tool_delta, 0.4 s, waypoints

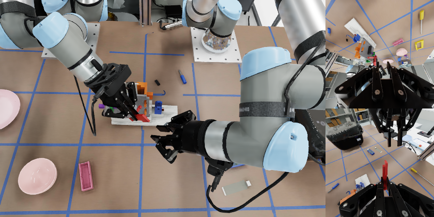R -47 574 281, 57 76 -32, -51 2 -86, 12. L 23 514 202, -62 71 33, -48 0 -88, 28. Camera 823, 6 88 47, 100 -7 0

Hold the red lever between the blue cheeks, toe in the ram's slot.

R523537529501510495488 L502501500500500500501
